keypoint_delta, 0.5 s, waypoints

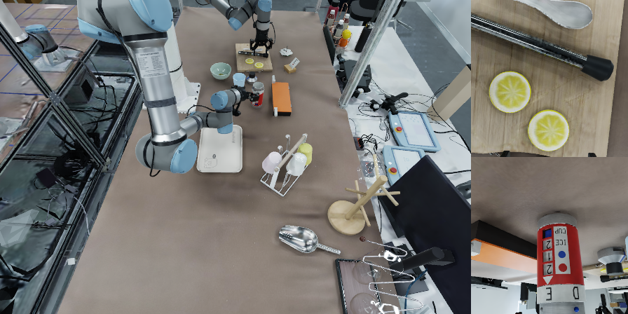R 90 857 1045, 53 43 73, -81 -1 59, 87. L 165 899 1465, 0 100 -1, 99 0 10, 76. Camera 1000, 0 81 58, 100 0 0

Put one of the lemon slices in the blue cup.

R500500500504500497497500503 L499568500504501501495500500
